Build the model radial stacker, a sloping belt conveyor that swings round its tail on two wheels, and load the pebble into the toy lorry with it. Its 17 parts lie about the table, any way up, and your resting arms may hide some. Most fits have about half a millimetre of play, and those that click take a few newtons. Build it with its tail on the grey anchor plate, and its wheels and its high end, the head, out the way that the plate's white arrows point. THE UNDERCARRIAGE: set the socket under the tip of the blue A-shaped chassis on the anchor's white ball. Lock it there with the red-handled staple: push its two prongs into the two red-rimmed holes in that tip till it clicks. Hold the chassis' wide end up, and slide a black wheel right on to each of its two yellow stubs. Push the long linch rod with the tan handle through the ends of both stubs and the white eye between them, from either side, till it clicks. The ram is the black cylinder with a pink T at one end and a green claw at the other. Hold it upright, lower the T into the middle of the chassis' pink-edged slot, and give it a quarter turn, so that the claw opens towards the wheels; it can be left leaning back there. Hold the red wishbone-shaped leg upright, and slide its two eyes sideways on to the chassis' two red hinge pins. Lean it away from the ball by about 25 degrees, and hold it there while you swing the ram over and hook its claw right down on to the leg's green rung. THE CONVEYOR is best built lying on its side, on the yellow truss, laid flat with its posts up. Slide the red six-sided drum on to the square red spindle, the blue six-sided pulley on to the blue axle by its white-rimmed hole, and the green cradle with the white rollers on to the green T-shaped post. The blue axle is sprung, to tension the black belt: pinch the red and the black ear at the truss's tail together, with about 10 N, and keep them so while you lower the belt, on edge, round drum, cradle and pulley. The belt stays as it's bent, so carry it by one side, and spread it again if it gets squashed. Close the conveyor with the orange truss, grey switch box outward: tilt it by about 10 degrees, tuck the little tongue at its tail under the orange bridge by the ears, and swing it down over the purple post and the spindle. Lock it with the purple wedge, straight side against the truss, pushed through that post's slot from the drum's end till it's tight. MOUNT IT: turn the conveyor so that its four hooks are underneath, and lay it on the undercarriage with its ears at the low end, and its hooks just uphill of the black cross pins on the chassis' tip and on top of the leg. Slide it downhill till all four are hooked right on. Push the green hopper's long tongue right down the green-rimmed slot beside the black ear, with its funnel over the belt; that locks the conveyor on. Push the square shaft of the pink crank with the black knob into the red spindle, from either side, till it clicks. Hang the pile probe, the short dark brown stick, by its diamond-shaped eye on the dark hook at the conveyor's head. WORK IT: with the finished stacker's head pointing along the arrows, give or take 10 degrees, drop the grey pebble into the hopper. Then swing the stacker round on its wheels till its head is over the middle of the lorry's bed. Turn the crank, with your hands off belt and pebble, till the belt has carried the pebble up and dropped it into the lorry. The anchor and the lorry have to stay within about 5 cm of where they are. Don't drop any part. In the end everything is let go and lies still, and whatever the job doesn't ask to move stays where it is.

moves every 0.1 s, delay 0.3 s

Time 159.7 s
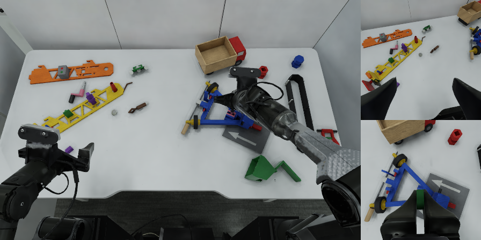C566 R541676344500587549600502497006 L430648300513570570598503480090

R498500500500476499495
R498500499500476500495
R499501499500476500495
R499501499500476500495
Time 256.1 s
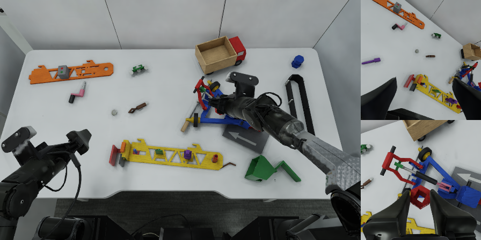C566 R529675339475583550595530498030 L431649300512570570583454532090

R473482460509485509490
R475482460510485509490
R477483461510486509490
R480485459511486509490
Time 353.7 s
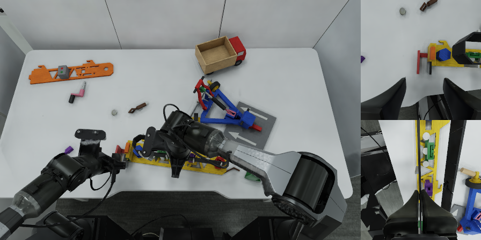C566 R498681300504600499515500599003 L444682298511593536599492489059

L500513499497501503500
L500511500497501503500
L501511500497501503500
L501509500498501502500
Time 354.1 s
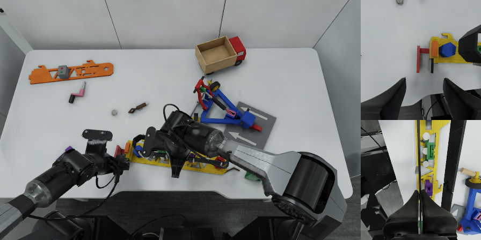C566 R498681300504600499515500599003 L444687297508595529599496487059

L501505502
L501502502
L501502502
L501501502
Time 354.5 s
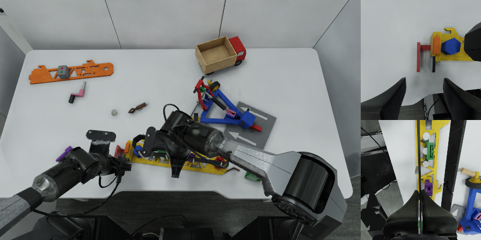C566 R498681300504600499515500599003 L444690297505597526599498487059

L500501502
hold
hold
hold
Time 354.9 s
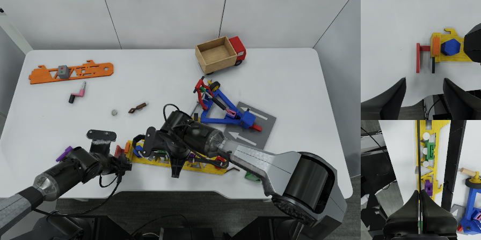C566 R498681300504600499515500599003 L444690297505596526599498486059

hold
hold
L501510501
L503518503
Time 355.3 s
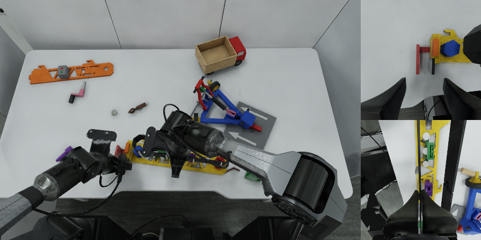C566 R498681300504600499515500599003 L444690298505596527599498486059

L503517503
L502517502
L500515502
L500515501
L499512501
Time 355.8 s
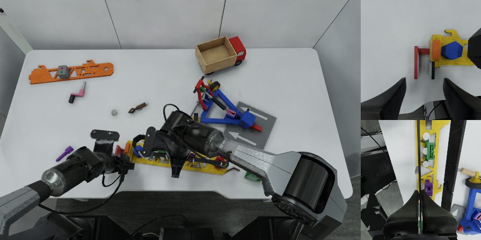C566 R498681300504600499515500599003 L445695299505596527599498486059

L499510500
L498510500
L498510500
L498509500
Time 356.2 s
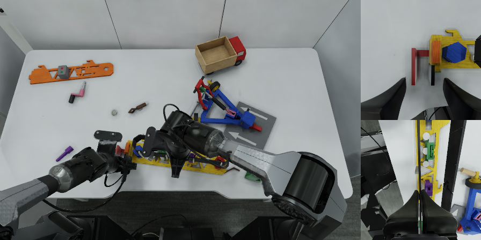C566 R498681300504600499515500599003 L446699300506596527599498485059

L498507499
L497506499
L497505498
L497503498
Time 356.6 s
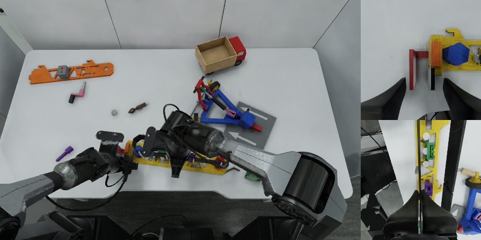C566 R498681300504600499515500599003 L447701301506596527599498485059

L496502498
L496502498
L497502498
L498502498
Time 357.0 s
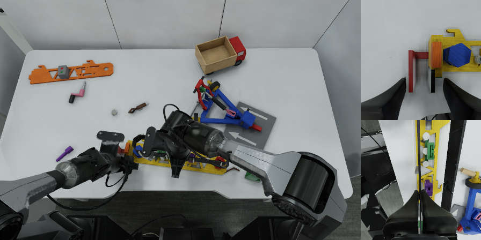C566 R498681300504600499515500599003 L447702301506596527599498485059

L498501498
hold
hold
hold
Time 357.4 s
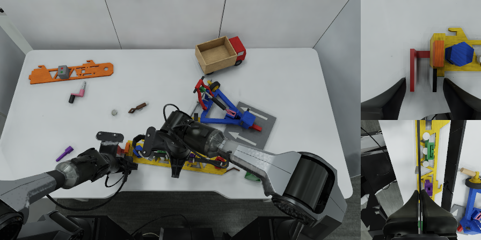C566 R498681300504600499515500599003 L446703301505596527599498486059

hold
L501499501500500500495
L501499501500500499495
L500500500500500499493
L500500501500500500493
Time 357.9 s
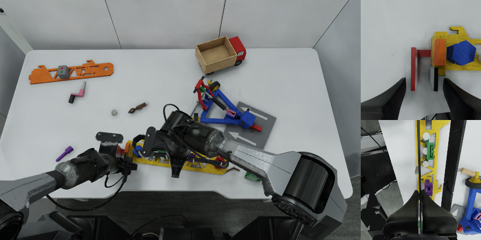C566 R498681300504600499515500599003 L446703300505596526599498486058

L501499500501500500493
L501499500501500500493
L501500500500500500494
hold
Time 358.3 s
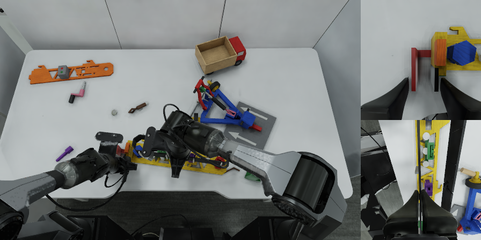C566 R498681300504600499515500599003 L445703300505596526599498485049

hold
hold
hold
L502499500500500500495
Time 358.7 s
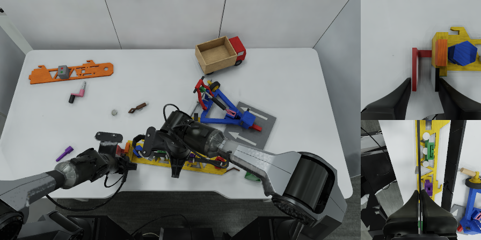C566 R498681300504600499515500599003 L445703300505596526599499486043

L504499500500500500495
L505500500500500500493
L506500500500499500493
L506499500500500500493
L507499500500500500493
L505500501500500500493
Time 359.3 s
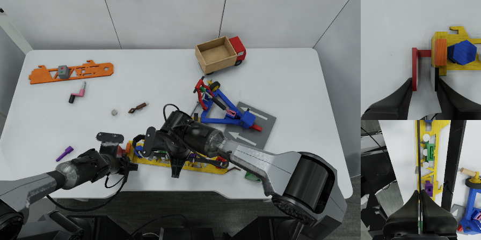C566 R498681300504600499515500599003 L446703300505596526599498486036

L503499502500499500493
L502499503500499500493
L501499503500499500493
L501500502500499500493
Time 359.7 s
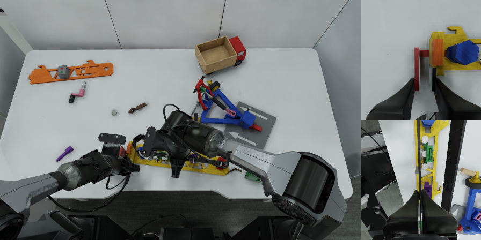C566 R498681300504600499515500599003 L448703299506596526599498485030

L501500502500499500493
L500499502500499500493
L500500502500499500493
L499500501500499500493
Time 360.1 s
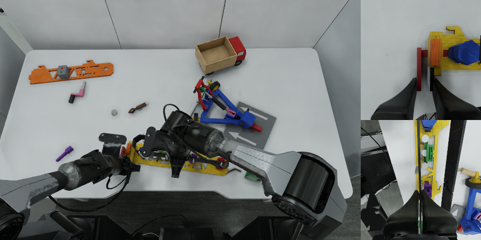C566 R498681300504600499515500599003 L448703300506596526599498485023

L500500501500499500493
L500500500500500500493
L500499500500500500493
L499500500500500500494
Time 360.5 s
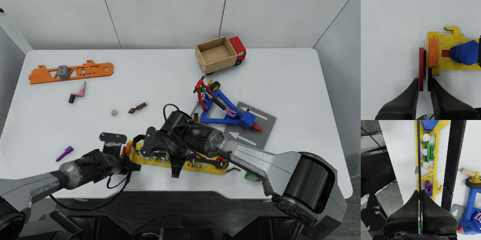C566 R498681300504600499515500599003 L448703300506596526599498485018

L499500500500500500495
R500507500 L500500500500500500495
R501512501 L500500500500500500507
R501515501499500501498
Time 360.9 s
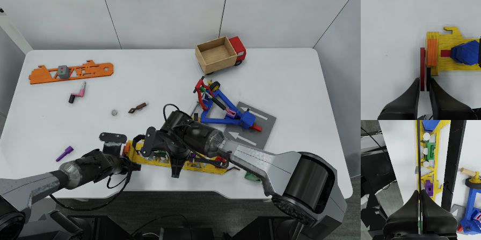C566 R498681300504600499515500599003 L448703300506596526599498486015

R502515500
R501514500
R501515500
R501515500
R501516500
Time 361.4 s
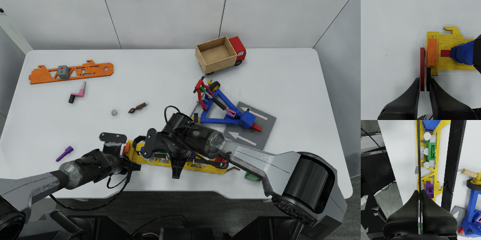C566 R498683300503600500514500599003 L448703300506596526599498486015

R502516500
R502515500
R502513500
R502511500
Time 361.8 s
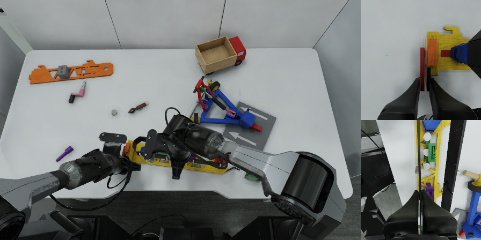C566 R498685300502600500514500599003 L448703300506596526599498486015

R502510500
R503509500
R503508500
R501504499
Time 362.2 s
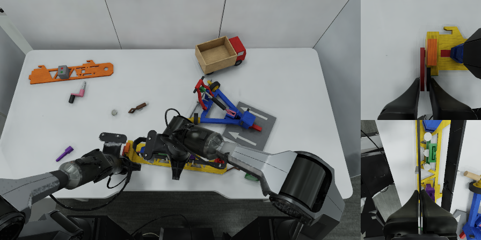C566 R498686300502600500514500599003 L448703300506596526599498486015

hold
hold
hold
hold
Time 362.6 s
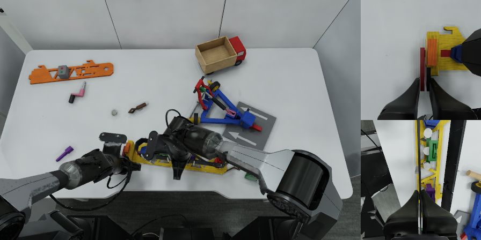C566 R498688301503600499514500599003 L448703300506596526599498486015

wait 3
R500502500
R500505500
R500507500
R500508500
R500509500
R500509500
R500506500
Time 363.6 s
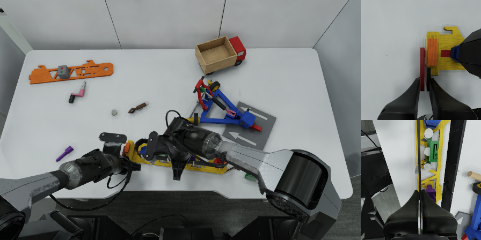C566 R498689301503600499514501599003 L448703300506596526599498486015

R500506500
R500507500
R501506500
R501504500
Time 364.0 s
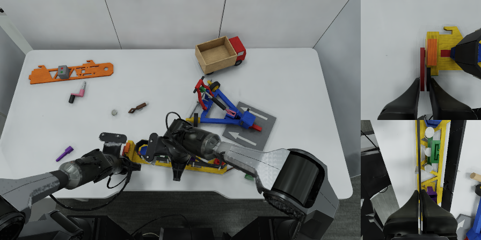C566 R498692300503600499514501599003 L448703300506596526599498486015

hold
hold
hold
R500506501
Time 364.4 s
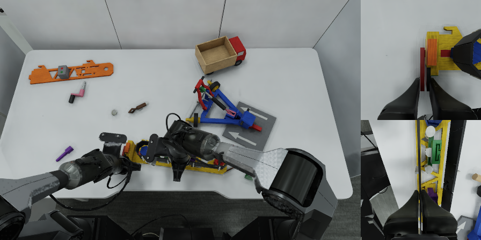C566 R498693300503600499514501599003 L448703300506596526599498486015

R500512501
R500510501
R500510501
R500509501
R500510501
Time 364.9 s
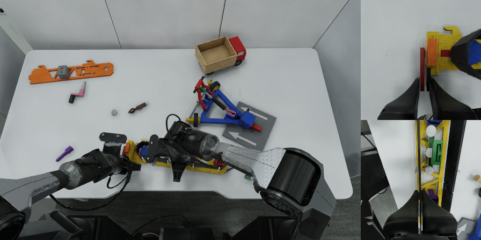C566 R498696300503600499514501599003 L448703300506596526599498486015

R501507501
R501506501
R501506501
R500508502
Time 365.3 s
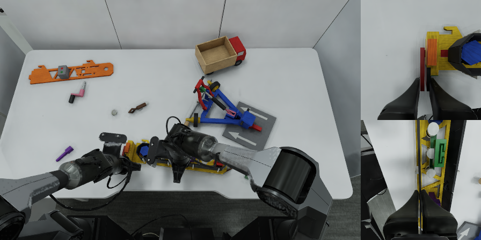C566 R498699300503600499514501599003 L448703300506596526599498486015

R501508502
R501505502
R501502501
hold
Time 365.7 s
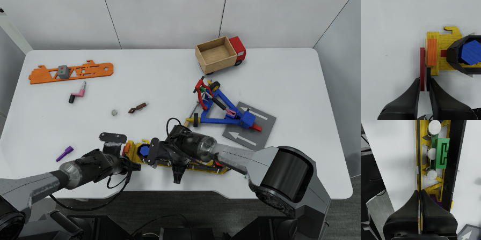C566 R498701300503600499514501599003 L448703300506596526599498486015

hold
hold
R501500501500500500514
R500500501500500500512
R500500501500500500508
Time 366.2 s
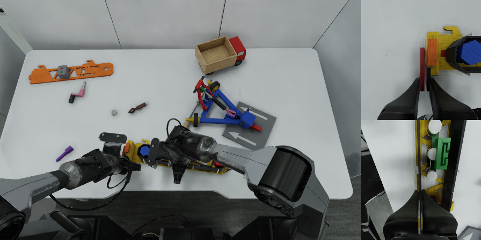C566 R498702300503600499514501599003 L448703300506596526599498486015

hold
hold
hold
hold
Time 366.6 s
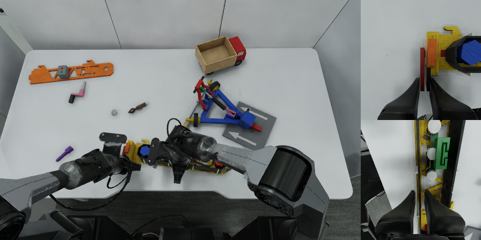C566 R498702300503600499514501599014 L448703300506596526599498486015

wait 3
R500487500 L498500500500500500514
R500474500 L496500500500500500508
R501461502502501503500 L495500500500501500510
R503452505504502506500 L495500500500501500505
R502460505504502506500 L496500500
R509463508504504507540 L497500499501501500508
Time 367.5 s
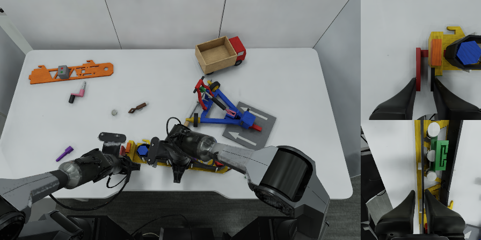C566 R498699301503600498515501599014 L448703300505596526599498486027

R515463511505506508540 L497500499501500500508
R521461513505507509540 L498500499500500500505
R526463513505508508540 L498500499500500499513
R529465512505509508530 L498500498500501499513
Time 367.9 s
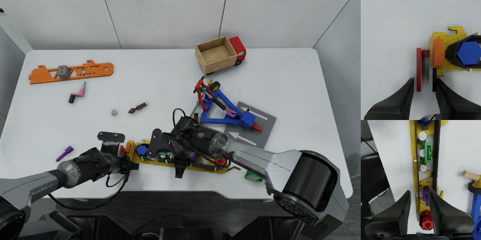C566 R500687303496600503518498598037 L447703301505596526599499486035

R530468510505509508514 L499500498501501500507
R532469509506509508500
R532470508507509508500
R532471508507509508500
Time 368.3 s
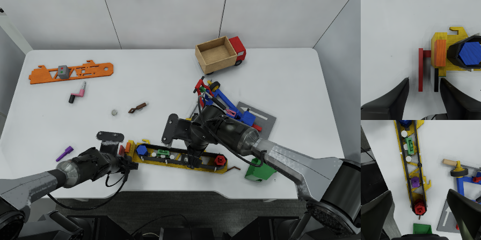C566 R508676308489599510528494596088 L446703301505596526599499486049

R534472506507510508500
R536474505508510507500
R536475503508510507500
R537476501508510507500
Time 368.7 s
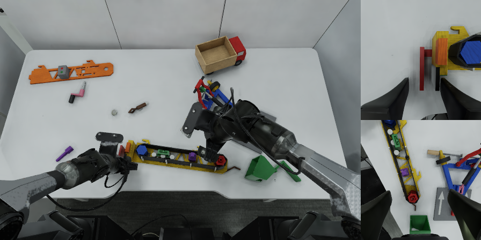C566 R519667311483597518539490591090 L446703300505596527599499486050

R538477499509511507500
R537479498509511507500
R537481495509512507500
R539482494510512507500
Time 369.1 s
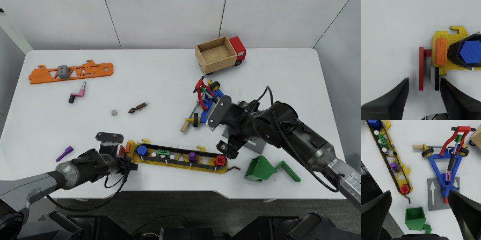C566 R532660312479594528551486585090 L446703300505596527599499486050

R535484493509511506500
R535486491510512505500
R536487488511513505500
R531489489510511504500
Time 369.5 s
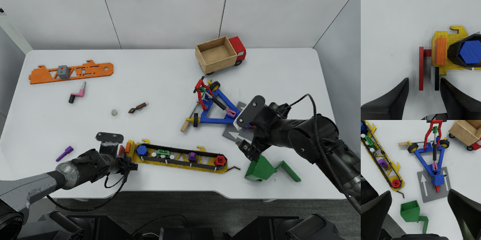C566 R545654310478589540564482575090 L446703300505596527599499486050

R529491489510511504500
R527492489509511504500
R525494489509510503500
R518495491508507502500
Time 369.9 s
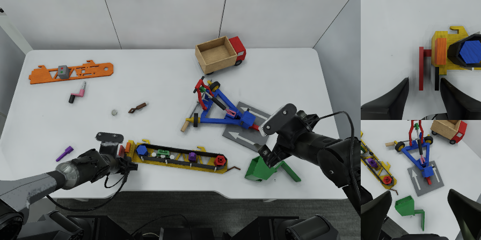C566 R556651307480584551574479564090 L446703300505596527599499486050

R514495492507506502500
R511495494507505502500
R510496494507505502500
R508496495506504501500
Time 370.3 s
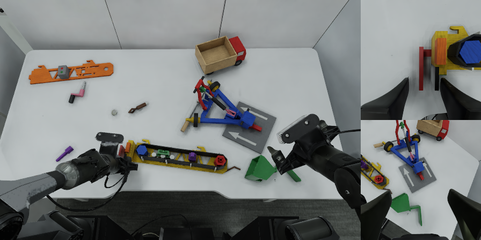C566 R564650303485579559581476553090 L446703300505596527599499486050

R507496496506504501500
R507496496506504501500
R509497496506504501500
R508497497505503501500
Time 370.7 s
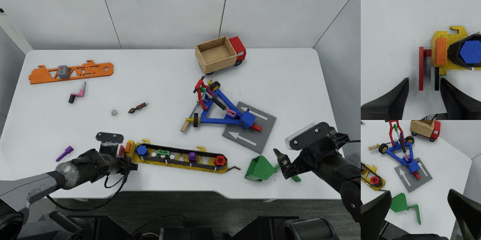C566 R567649301487575565584474547090 L446703300505596527599499486050

R505496499504502500500
R500497500
R499497500
R500497500
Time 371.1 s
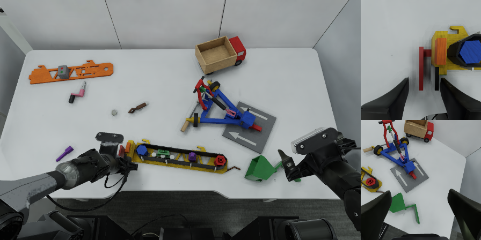C566 R570649300490572568587473542090 L446703300505596527599499486050

R501497500
R500498500
hold
hold
